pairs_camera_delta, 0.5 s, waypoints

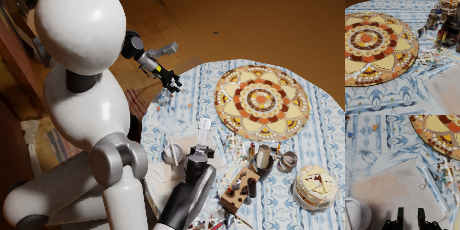R 119 129 1185, 19 -17 97, 97 16 -17, 21. L 22 -121 1319, 72 56 40, -25 76 -60, 27. Camera 1208, 0 -53 -85

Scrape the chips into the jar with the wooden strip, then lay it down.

R: position x=-94 y=+34 z=+21 rotation rx=-7.9 ry=-14.3 rz=-17.3 grip=+1 | L: position x=-69 y=+113 z=-37 rotation rx=-2.4 ry=+9.0 rz=+22.1 grip=-1
